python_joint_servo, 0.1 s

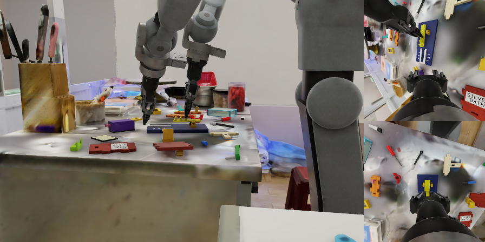R joints -146 -77 81 100 -18 13 -49, 435 -20 52, 17 3 -98, -24 97 -1, 15. L joints 151 52 -76 -89 7 -10 15, 558 66 58, 29 -49 -82, -29 77 -57, 57. Camera 256 1110 236, 17 -97 -18, -99 -17 0
right.servo_j([-2.543, -1.338, 1.416, 1.748, -0.320, 0.219, -0.852])
right.gripper.move(0.015)
left.servo_j([2.629, 0.910, -1.329, -1.556, 0.121, -0.171, 0.268])
left.gripper.move(0.057)

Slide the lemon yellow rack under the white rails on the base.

right.servo_j([-2.573, -1.328, 1.435, 1.735, -0.347, 0.221, -0.870])
right.gripper.move(0.000)
left.gripper.move(0.058)
